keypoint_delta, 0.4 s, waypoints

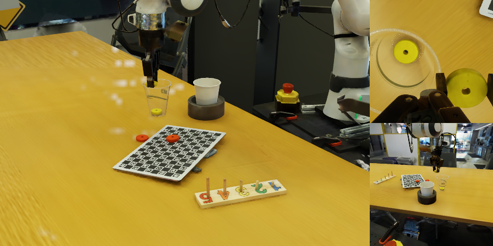R -100 476 1406, -1 100 3, -17 2 -99, 37. Camera 614, 0 40 92, 100 0 0

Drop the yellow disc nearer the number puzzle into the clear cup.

R511498549496502457509499530
